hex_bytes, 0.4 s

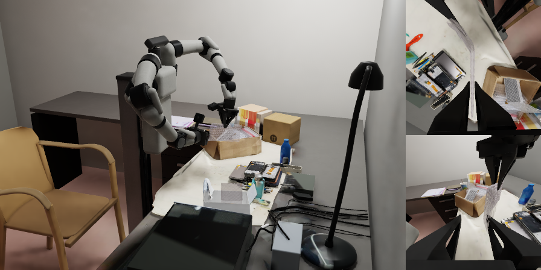R 6 642 1776, 43 17 89, 89 11 -45, 50. L 108 618 1829, -17 98 -11, -50 1 87, 9. Camera 846, 0 34 94, 100 0 0

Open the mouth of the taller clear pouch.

7E189C8395D27FD75D7197C18388038B37BD4BBFFF
